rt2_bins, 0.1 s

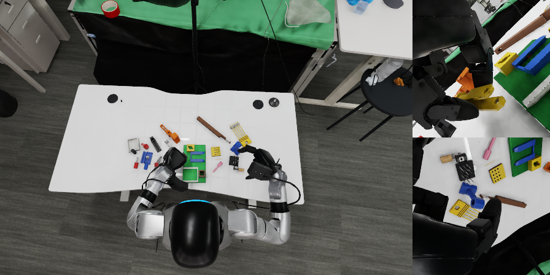R 223 -183 180, -10 71 -70, 97 23 9, 93, tips -4 30 133, -7 141 128, -42 45 65. L 287 113 43, 42 32 -85, -59 81 2, 15, tips 16 -74 124, 14 -95 130, -36 -43 60. Camera -3 -33 1091, 36 0 -93, -2 -100 0

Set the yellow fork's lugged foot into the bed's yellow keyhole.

0 128 128 128 128 128 128 8 128 128 128 128 128 128 128 128 128 128 128 128 128 128 128 255 128 128 128 128 128 128 128 128 128
